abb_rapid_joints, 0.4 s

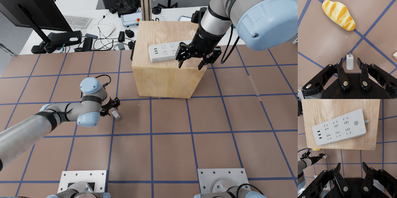R joints 94 -87 81 -85 -83 9, 507 -172 386, 1 14 -99, -7 -99 -14, 78. L joints -90 -101 -124 -45 89 -38, 452 233 57, 0 0 -100, 61 -79 0, 55. Camera 177 -21 796, 43 3 -90, -2 -100 -5
T_ROB_R: MoveAbsJ [94.5,-87.4,80.5,-84.9,-82.7,9.2], vmax, fine, tool0;
T_ROB_R: g_MoveTo 78.3;
T_ROB_L: MoveAbsJ [-90.4,-100.6,-124.5,-44.8,89.3,-38.5], vmax, fine, tool0;
T_ROB_L: g_MoveTo 54.5;

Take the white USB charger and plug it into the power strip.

T_ROB_R: g_MoveTo 78.7;
T_ROB_L: MoveAbsJ [-90.4,-104.4,-126.1,-39.4,89.2,-38.8], vmax, fine, tool0;
T_ROB_L: g_MoveTo 50.5;
